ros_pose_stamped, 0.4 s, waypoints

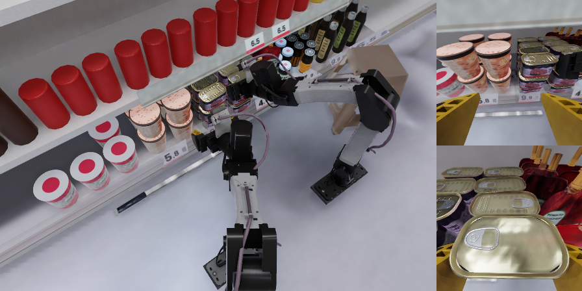R 457 -119 274, 87 -3 -50, -3 -100 1, 92. L 337 98 311, 95 -5 -31, -6 -100 -3, 93. Camera -108 379 1060, 43 -30 -86, -57 -82 0
right_pose: {position: {x: 0.4566, y: -0.1188, z: 0.2738}, orientation: {x: 0.866, y: -0.012, z: 0.500, w: 0.012}}
right_gripper: {position: 0.0925}
left_pose: {position: {x: 0.3372, y: 0.0976, z: 0.3111}, orientation: {x: 0.807, y: -0.032, z: 0.589, w: 0.007}}
left_gripper: {position: 0.0930}

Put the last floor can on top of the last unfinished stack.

right_pose: {position: {x: 0.4484, y: -0.1177, z: 0.2600}, orientation: {x: 0.873, y: 0.003, z: 0.488, w: 0.009}}
right_gripper: {position: 0.0940}
left_pose: {position: {x: 0.3372, y: 0.0976, z: 0.3111}, orientation: {x: 0.807, y: -0.032, z: 0.590, w: 0.007}}
left_gripper: {position: 0.0940}
